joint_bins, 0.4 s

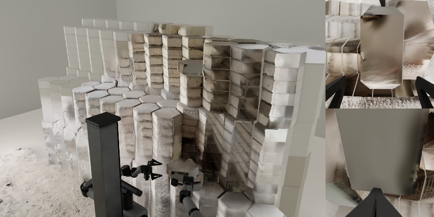R joints 38 119 92 -143 43 27 -8, 518 -68 619, 85 49 -19, 18 5 98, 0. L joints 35 92 70 -135 20 -26 -11, 469 143 626, 60 -80 1, 0 -1 -100, 90. Torso joints 25. Base. Camera -882 -1058 1740, 71 62 -34, 66 -75 0

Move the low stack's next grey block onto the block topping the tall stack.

139 146 162 121 144 156 135 0 128 128 128 128 128 128 128 255 128 128 128 127
